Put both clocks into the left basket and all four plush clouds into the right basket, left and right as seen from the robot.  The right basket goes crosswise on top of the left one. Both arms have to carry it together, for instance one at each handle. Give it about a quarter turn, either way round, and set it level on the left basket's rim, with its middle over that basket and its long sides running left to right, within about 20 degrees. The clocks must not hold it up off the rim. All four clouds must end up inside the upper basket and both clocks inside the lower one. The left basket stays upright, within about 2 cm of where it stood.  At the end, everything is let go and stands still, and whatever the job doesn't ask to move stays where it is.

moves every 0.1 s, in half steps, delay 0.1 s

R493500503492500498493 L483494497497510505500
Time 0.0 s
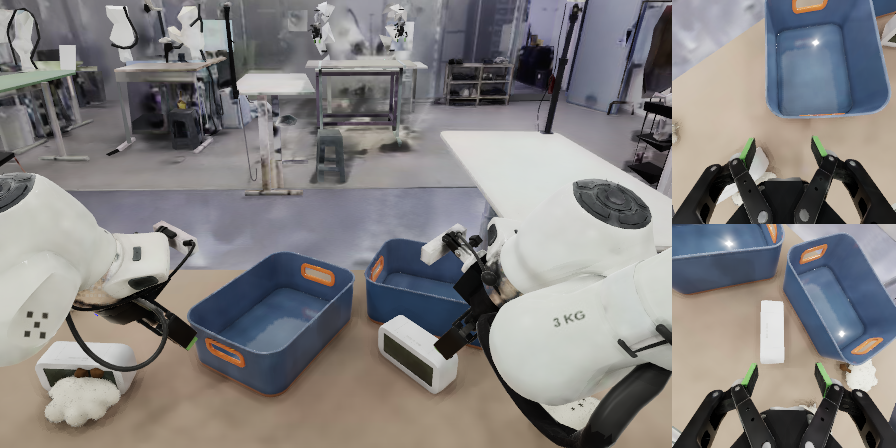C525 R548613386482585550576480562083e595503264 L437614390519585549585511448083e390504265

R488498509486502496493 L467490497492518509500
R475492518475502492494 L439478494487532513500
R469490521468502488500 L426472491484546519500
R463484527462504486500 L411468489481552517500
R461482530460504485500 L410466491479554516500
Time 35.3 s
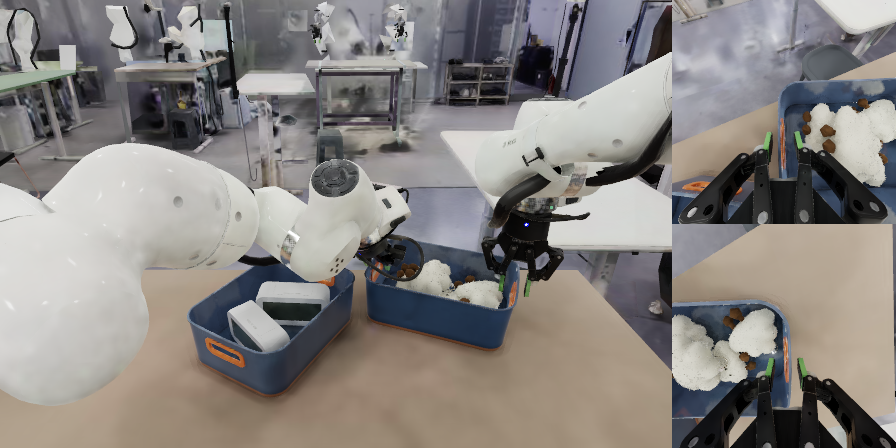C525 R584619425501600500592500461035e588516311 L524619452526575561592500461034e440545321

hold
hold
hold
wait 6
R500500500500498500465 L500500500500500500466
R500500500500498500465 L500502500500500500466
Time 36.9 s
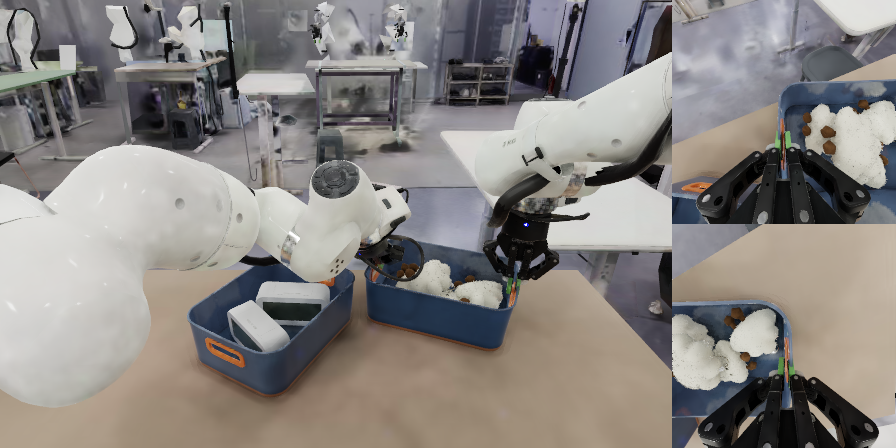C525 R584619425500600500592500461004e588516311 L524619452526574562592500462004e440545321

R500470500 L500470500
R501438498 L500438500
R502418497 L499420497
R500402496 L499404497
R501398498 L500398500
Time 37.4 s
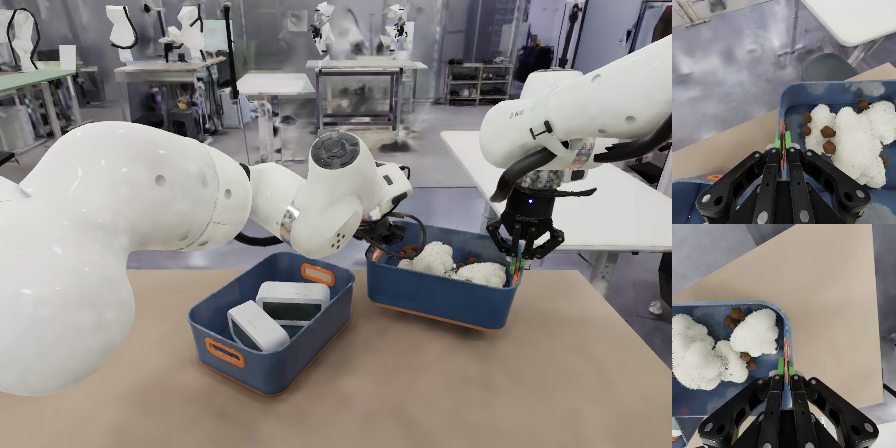C525 R584606425500600501592501462004e589514308 L524606452526574562592500462004e438541319

R495402497 L494404499
R487410495 L486412496
R465434488 L463436487
R450450486498498499497 L446452482500498500496
R425476481498496499497 L419478473
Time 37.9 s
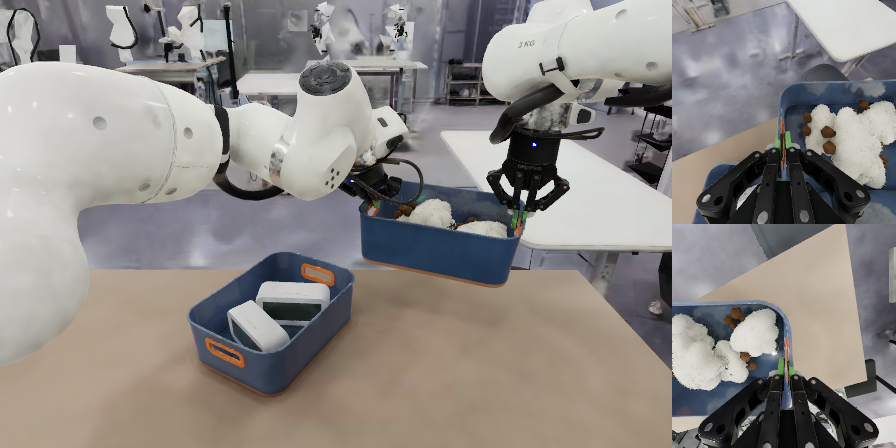C525 R579584424499600500592501462004e589513305 L518583451525574562593500462004e433532315

R413490478499494497497 L407492468500496500496
R403500475 L398502465
R405500476501496498497 L399502463501496498496
R405502476500494500497 L399500463501496498496
R407504477 L399502463502496501496
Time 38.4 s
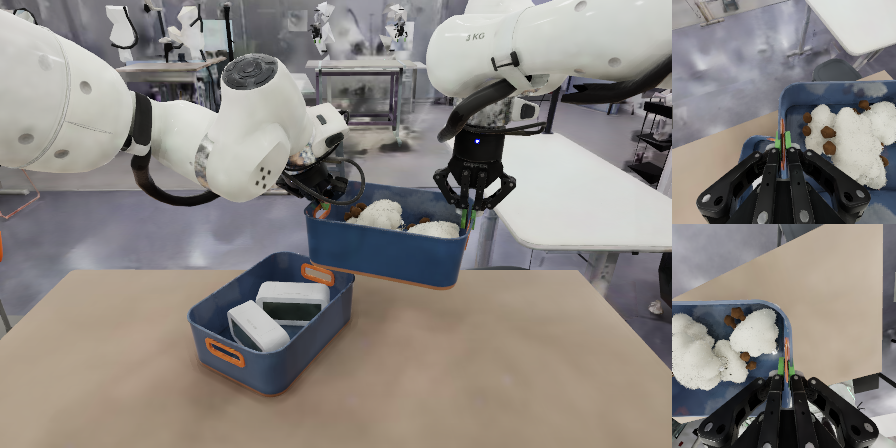C525 R554582419500600500594500466004e584513303 L493582443522575562594500466004e419517304

R406502479500496500497 L398500465502496501496
R405502480501496498497 L398500465
R404500478501494498497 L398502465501496498496
R406500479 L399502466
R408504478500496500497 L402502465503496499496
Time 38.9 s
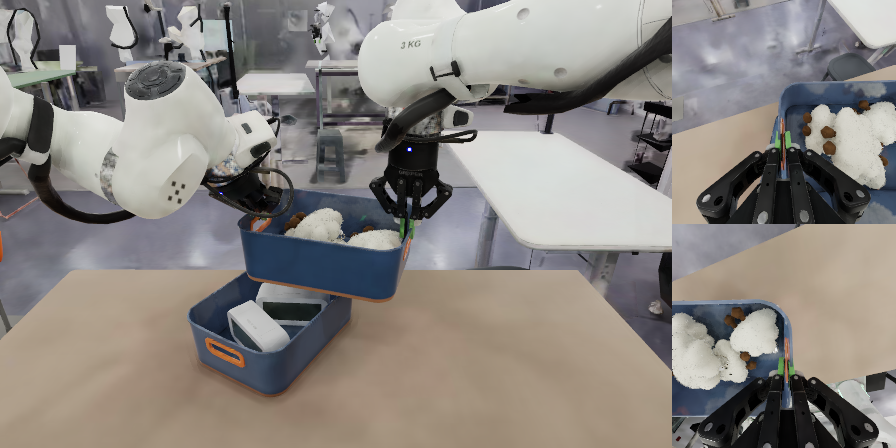C525 R527583413500600500596500471004e577514304 L465583434519575563596500471004e404508293

R409506481501496498497 L404504466503496499496
R428522485499496497497 L421520472
R443536490 L439534478500498500496
R473544495 L469542489
R487540499 L484536495
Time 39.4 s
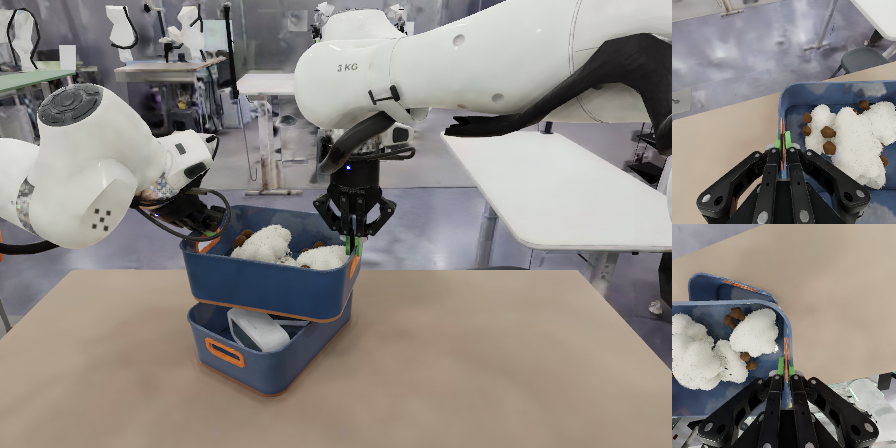C525 R507590408500600499597500474004e571518307 L444590427517575564597500474004e395505285

R500528500 L498524499
R502518501 L502516501
R503506502
R503504499
R503504499
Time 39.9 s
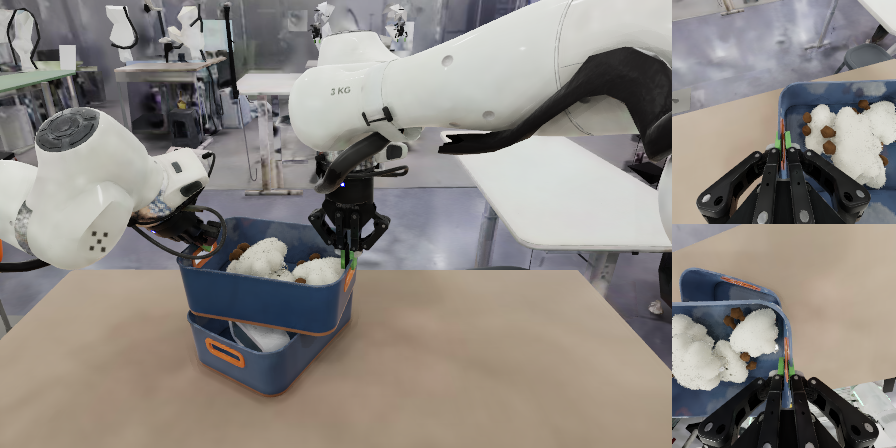C525 R506595408500600499596500474004e570519308 L443595427517575564597500474004e396506287

R503504499
R503504499
R503504499
hold
hold
R502502501500498500537 L501500498500500500536
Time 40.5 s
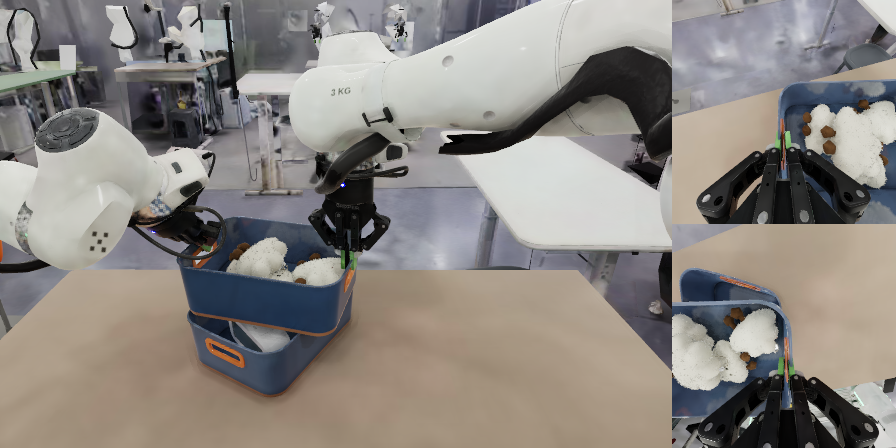C525 R506595408500600500596500474004e570519308 L443595427517575564597500474004e396506287

R502502501500498500537 L501498498500500500536
R502500501500500500535 L500498500500500500535
R497494501502500501526 L497496501500500500526
R498476499500500500517 L497474501500500500518
R498460499500500500509 L500452500500500500509
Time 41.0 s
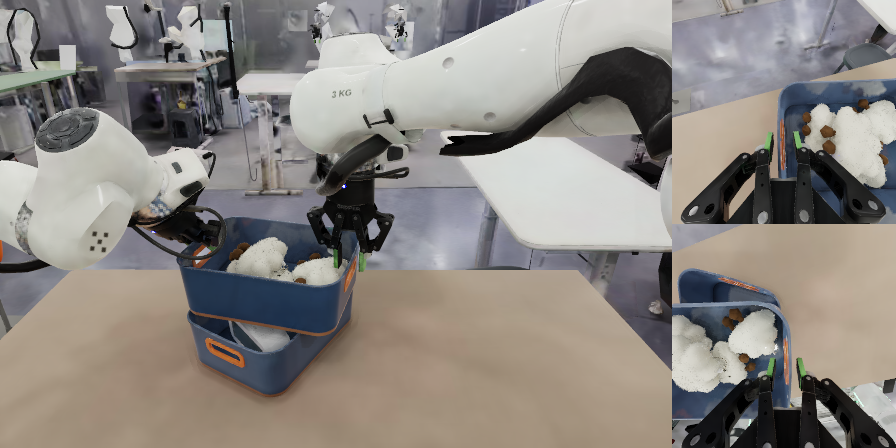C525 R506595408500600500596500474036e570519308 L443594427517574565596500474035e395506286

R499434497 L494424494
R502422497 L492414490
R518428481 L469432474
R535442469 L450456459
R550466455 L448484458
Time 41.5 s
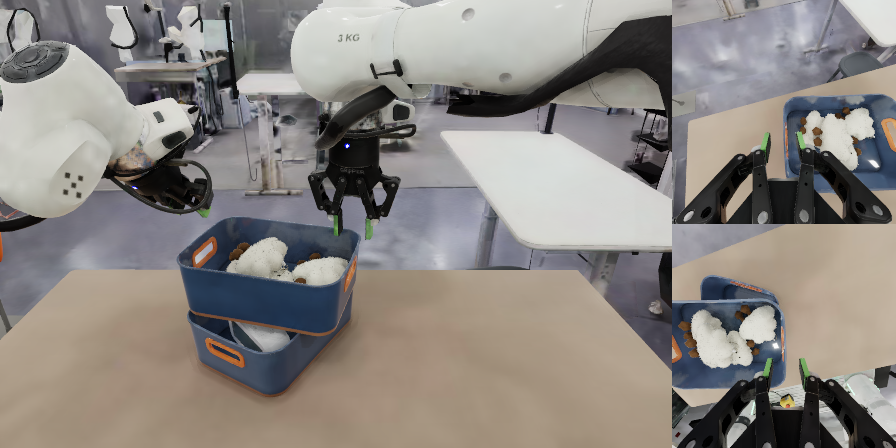C525 R509579406500600500596500473041e572517305 L439576424517574564597500474040e389504277

R555480451 L460494465
R542494460 L484502484
R528498472 L496500495
R512500488 L502500501
R504500498
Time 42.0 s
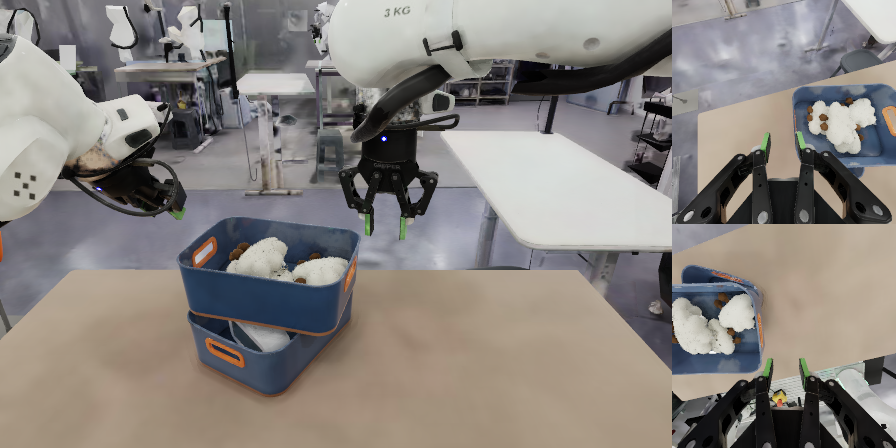C525 R519575397501600500596499473041e579510294 L432574418517575564596500474040e383504270

R497496501
R497498501
R497498501
R497496501
R498496499
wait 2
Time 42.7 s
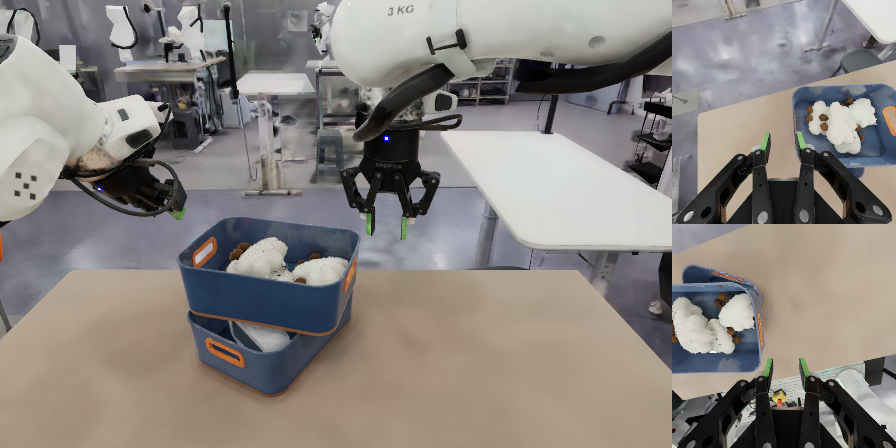C525 R519575397500600500596500474041e580509294 L432575418517575564596500474040e383504270

hold
hold
hold
hold
hold
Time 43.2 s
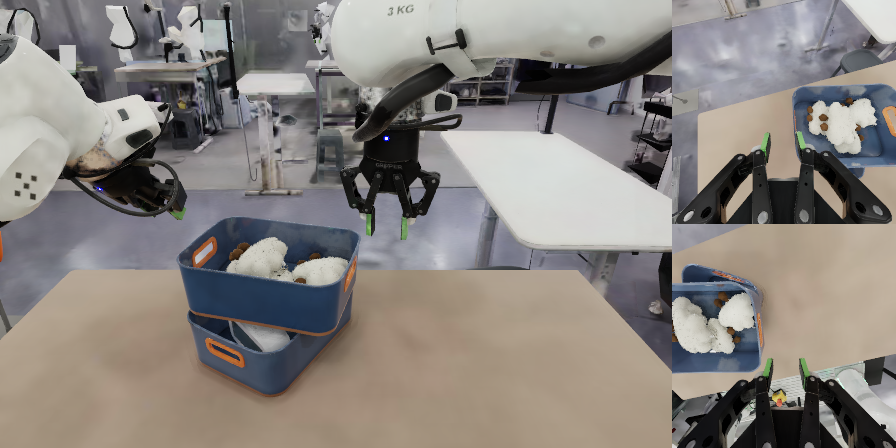C525 R519575397500600500596500474041e580509294 L432575418517575564596500474040e383504270

hold
hold
hold
hold
hold
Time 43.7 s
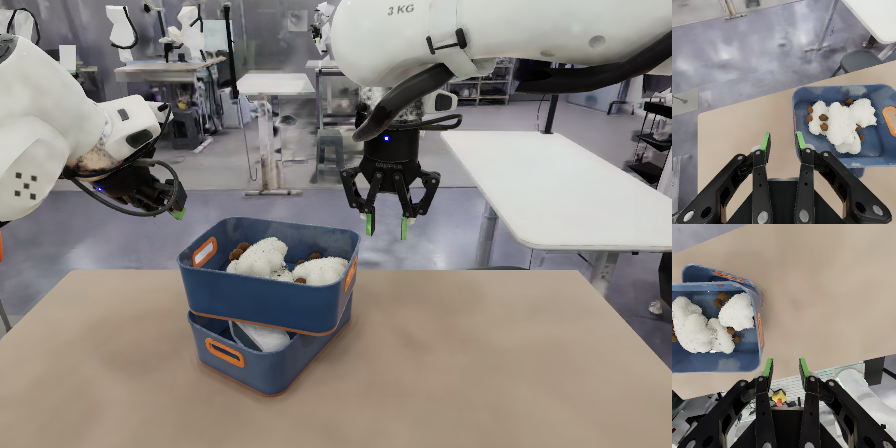C525 R519575397500600500596500474041e580509294 L432575418517575564596500474040e383504270

done
